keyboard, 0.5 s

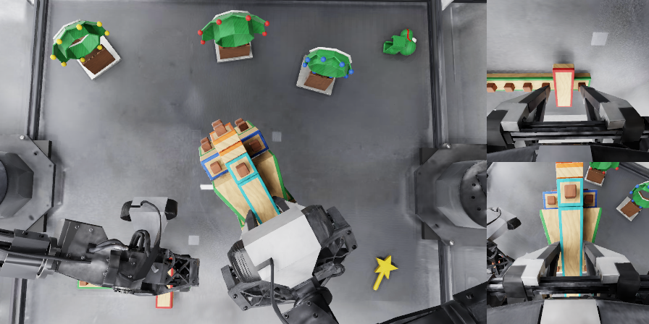R 33 459 -22, -29 75 60, 87 -5 49, 31. L -144 662 -152, 0 97 -25, 100 0 1, 46. Camera 712, 1 100 9, 100 -1 0

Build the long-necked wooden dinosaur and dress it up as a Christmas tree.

R> x31 L> f10 s3 x1
